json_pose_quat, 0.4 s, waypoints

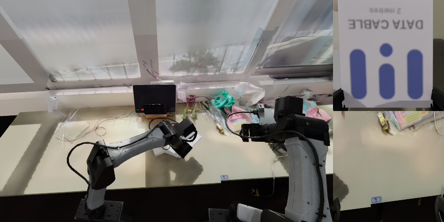R 272 -355 316, 46 -1 -89, 1 -100 2, 98. L 281 -61 152, 26 -23 -94, -68 -73 -1, 81. Camera -63 -13 836, 65 4 -76, 6 -100 0
{"right": {"position": [0.272, -0.355, 0.316], "rotation": [0.008, 0.971, 0.008, 0.237], "gripper": 0.098}, "left": {"position": [0.281, -0.061, 0.152], "rotation": [0.061, 0.915, -0.361, 0.169], "gripper": 0.081}}

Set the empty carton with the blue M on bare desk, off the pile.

{"left": {"position": [0.266, -0.137, 0.096], "rotation": [0.048, 0.930, -0.323, 0.167], "gripper": 0.078}}
